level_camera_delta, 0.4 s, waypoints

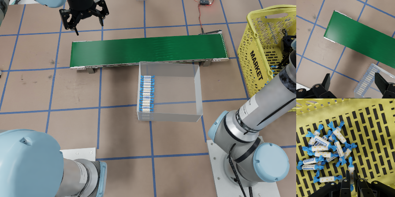R 649 849 533, -5 100 1, 21 0 98, 11. L -210 554 503, -5 100 -2, 88 5 48, 89. Camera 897, -1 92 39, 100 1 0

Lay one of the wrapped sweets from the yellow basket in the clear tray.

R477323495499500497489
